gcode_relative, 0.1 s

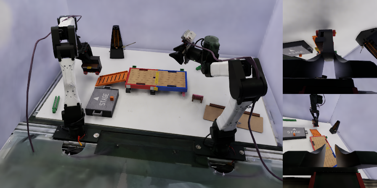R 345 -80 260, 46 89 3, 82 -43 39, 33. L 430 367 123, 17 -21 -96, 98 -1 18, 29. Camera -714 -79 863, 77 11 -63, 14 -99 0

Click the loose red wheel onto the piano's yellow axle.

T1 G91 G1 X0.0 Y0.0 Z0.0 A0.0 B0.0 C0.0 S34.0
T2 G91 G1 X3.4 Y-1.4 Z1.4 A-0.4 B-1.1 C-0.3 S14.4
